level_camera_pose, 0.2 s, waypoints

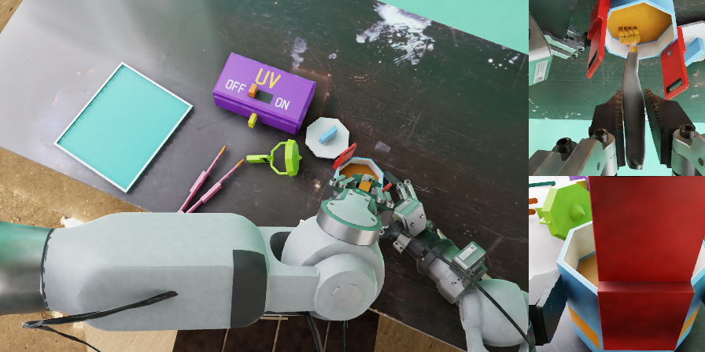R 159 824 240, -58 30 75, 79 0 61, 78. L 153 705 208, 32 78 54, -91 9 40, 15. Camera 863, 0 96 29, 100 0 0
R540706310442530575579500561078 L538676302532578554409509540015

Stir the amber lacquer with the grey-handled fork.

R540706310442530575579500561060 L537676305532578554409510540000
